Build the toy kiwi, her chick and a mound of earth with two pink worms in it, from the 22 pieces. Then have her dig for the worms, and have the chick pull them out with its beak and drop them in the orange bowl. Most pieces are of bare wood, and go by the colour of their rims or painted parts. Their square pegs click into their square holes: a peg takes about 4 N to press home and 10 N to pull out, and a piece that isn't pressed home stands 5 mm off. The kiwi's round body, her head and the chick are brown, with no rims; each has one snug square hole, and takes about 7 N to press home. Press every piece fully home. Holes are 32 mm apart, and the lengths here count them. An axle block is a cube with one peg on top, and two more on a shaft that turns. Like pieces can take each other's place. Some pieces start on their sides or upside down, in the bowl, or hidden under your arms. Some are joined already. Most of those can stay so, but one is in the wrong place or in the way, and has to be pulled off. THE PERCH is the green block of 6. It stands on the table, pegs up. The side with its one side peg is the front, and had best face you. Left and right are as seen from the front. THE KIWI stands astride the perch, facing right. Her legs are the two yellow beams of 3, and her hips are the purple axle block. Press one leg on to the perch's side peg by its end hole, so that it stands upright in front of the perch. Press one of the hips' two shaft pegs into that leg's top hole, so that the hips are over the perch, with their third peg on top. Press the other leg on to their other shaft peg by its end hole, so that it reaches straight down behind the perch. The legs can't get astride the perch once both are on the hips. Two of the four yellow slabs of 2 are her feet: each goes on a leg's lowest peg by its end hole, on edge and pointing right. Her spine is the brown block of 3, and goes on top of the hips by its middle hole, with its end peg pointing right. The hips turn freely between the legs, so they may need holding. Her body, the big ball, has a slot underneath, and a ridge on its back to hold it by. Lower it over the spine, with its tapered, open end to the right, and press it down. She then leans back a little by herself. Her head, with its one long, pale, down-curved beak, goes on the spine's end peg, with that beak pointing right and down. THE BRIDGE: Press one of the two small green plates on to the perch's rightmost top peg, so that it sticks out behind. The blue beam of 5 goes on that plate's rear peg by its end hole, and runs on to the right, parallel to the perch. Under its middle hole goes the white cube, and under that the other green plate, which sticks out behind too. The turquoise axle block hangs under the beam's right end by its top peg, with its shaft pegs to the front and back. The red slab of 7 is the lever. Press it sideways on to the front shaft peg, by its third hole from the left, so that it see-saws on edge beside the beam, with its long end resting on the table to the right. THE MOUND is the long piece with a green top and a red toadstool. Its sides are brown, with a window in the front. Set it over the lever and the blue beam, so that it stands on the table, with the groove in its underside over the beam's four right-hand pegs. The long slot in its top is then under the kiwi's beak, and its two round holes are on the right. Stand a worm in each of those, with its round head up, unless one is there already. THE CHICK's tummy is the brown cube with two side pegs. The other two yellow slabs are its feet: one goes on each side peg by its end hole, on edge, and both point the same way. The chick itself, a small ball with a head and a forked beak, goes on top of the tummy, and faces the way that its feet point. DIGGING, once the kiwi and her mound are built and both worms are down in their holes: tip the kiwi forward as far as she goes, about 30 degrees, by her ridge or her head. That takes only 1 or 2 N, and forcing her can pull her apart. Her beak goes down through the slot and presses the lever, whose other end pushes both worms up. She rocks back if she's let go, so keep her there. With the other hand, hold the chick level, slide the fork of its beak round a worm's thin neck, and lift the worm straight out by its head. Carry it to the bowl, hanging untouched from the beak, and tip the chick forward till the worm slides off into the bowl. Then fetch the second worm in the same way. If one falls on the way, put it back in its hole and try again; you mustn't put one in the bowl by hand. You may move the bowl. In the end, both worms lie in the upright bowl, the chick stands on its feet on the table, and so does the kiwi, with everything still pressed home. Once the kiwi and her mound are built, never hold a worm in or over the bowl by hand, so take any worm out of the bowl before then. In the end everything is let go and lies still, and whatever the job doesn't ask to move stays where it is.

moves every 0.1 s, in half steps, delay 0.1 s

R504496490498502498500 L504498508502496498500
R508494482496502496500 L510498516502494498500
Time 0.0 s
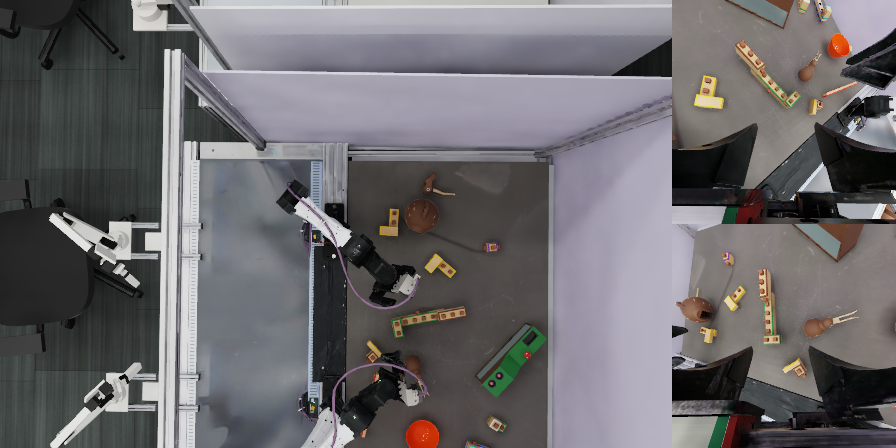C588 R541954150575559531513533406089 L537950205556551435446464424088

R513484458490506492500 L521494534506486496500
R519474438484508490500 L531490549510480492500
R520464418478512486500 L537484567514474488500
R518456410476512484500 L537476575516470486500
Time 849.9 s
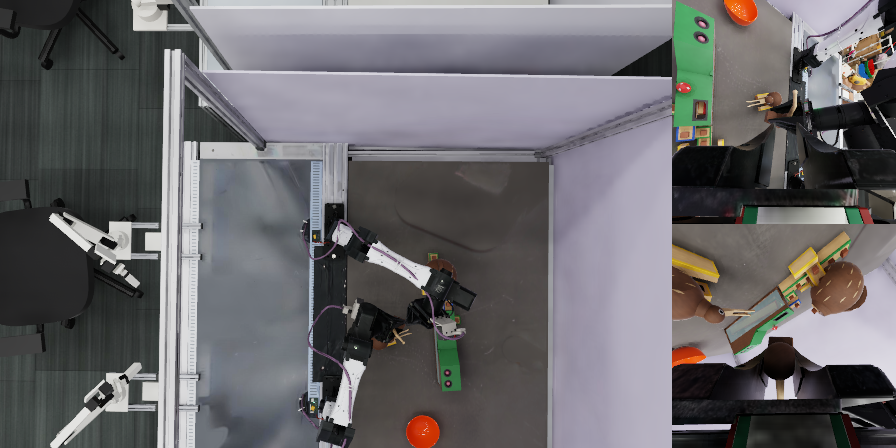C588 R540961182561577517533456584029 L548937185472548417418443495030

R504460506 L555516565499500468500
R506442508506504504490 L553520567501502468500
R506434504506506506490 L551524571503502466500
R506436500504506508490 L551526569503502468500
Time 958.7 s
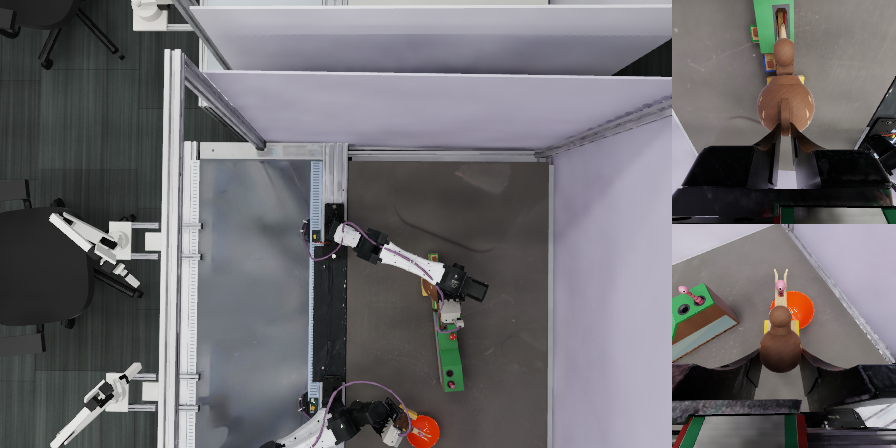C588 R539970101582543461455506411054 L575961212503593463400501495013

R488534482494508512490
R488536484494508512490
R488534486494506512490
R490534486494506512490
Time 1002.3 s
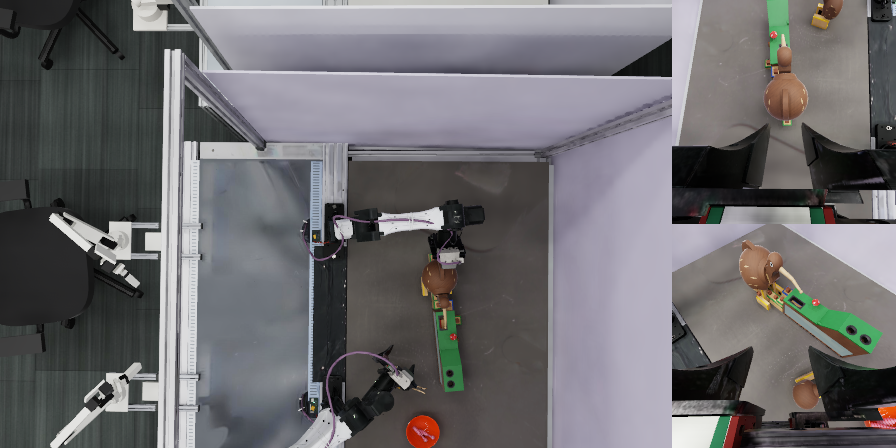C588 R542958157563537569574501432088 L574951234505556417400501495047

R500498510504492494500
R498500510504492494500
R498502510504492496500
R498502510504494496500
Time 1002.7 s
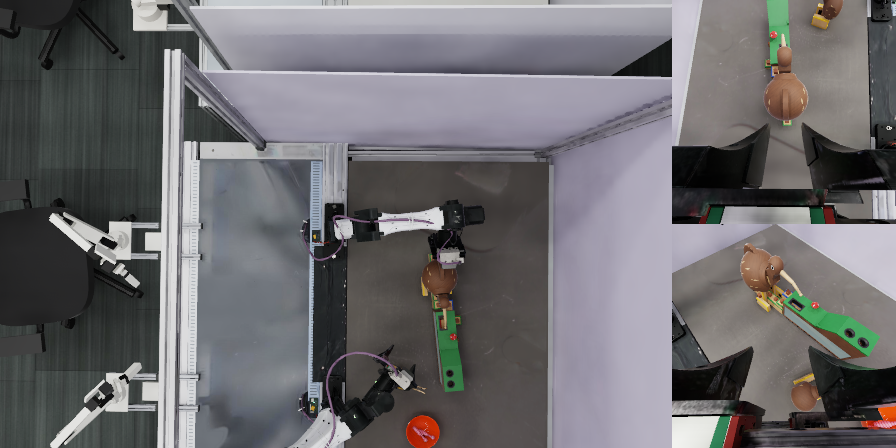C588 R542957157563536569574500433088 L574951234505556417400501495047

R498502510504494496500
R498502510504494496500
R498502510504494496500
R498502510504494496500
R498502508504494496500
R498502508504494496500
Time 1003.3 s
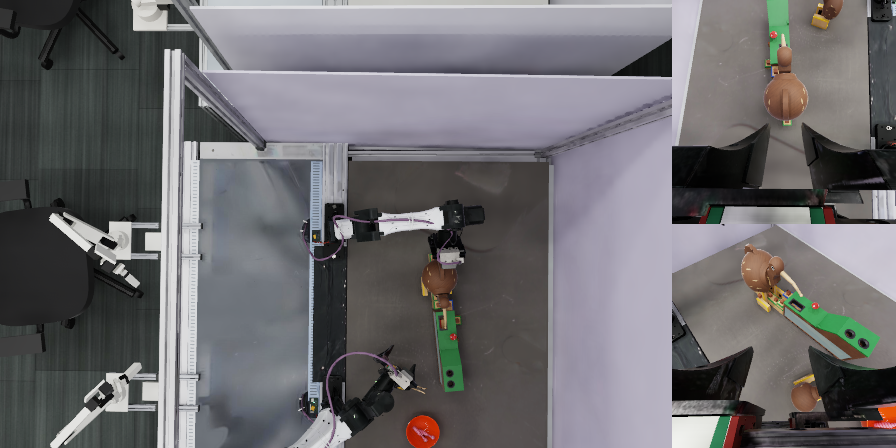C588 R542958158562535570575500433088 L574951234505556417400501495047

R498498506504496498500
R500496506
R500496504
R500496504
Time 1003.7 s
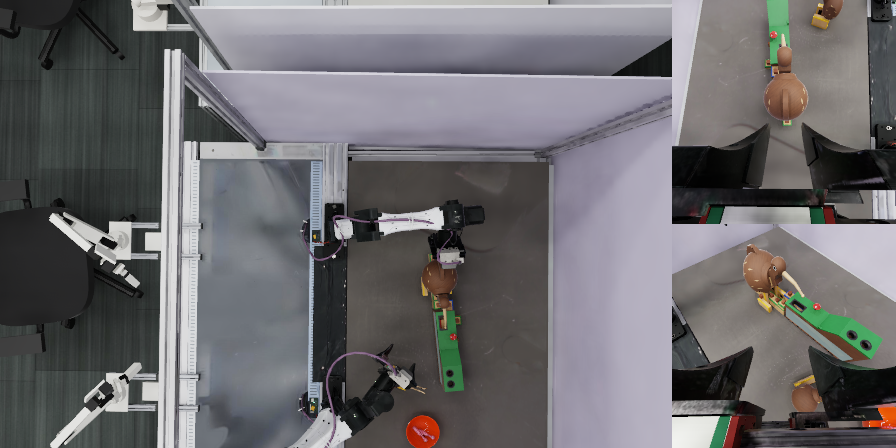C588 R542958158562535571575500434088 L574951234505556417400501495047

R500498504
R500498504
R500498504
R498498504
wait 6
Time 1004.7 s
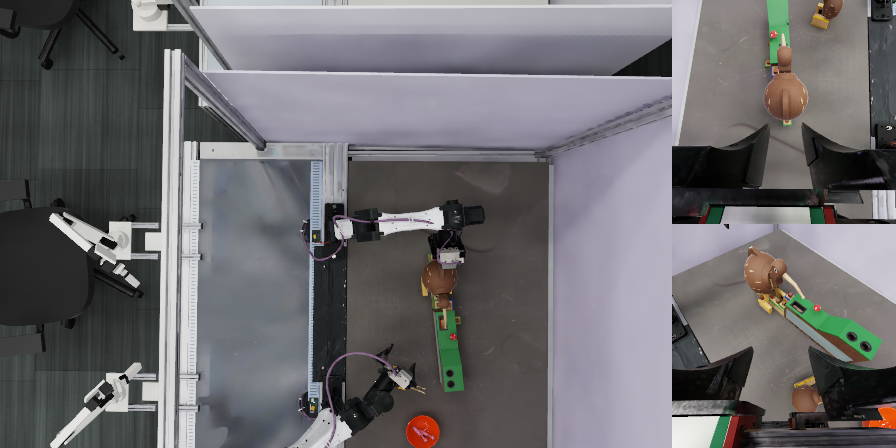C588 R542957158562534571576500434088 L574951234505556418400501495047

hold
hold
hold
hold
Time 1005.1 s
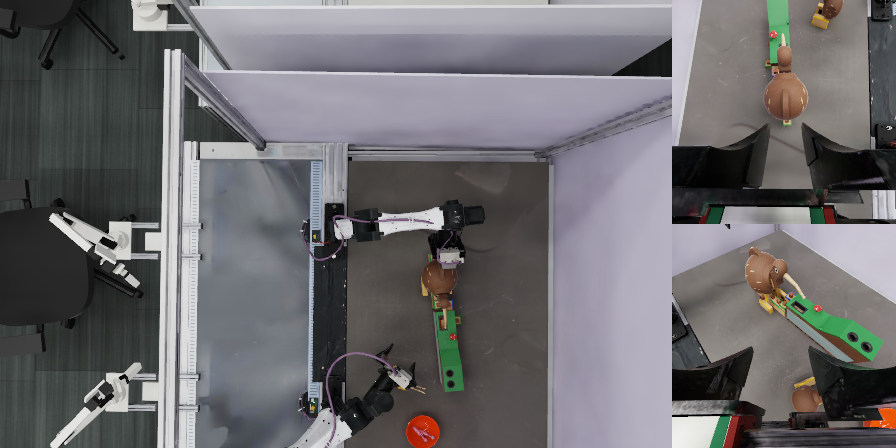C588 R542957158561533571576500435088 L574951234505556418400501495047

hold
hold
hold
hold
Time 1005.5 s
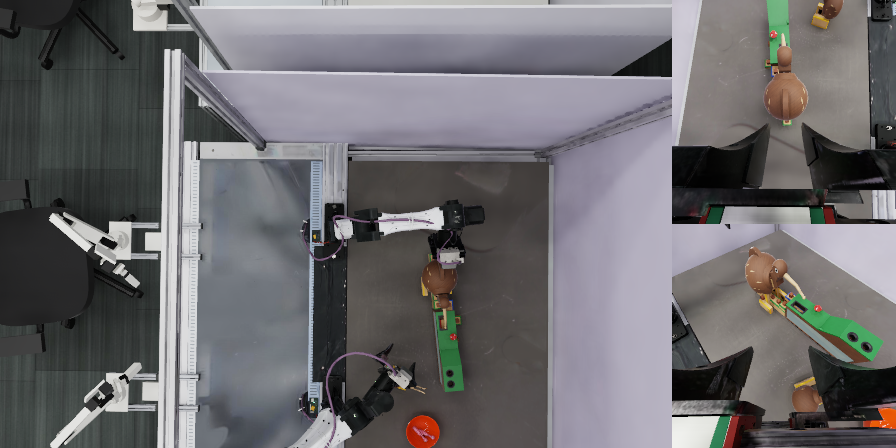C588 R542957158561533571576500435088 L574951234505556418400501495047

done
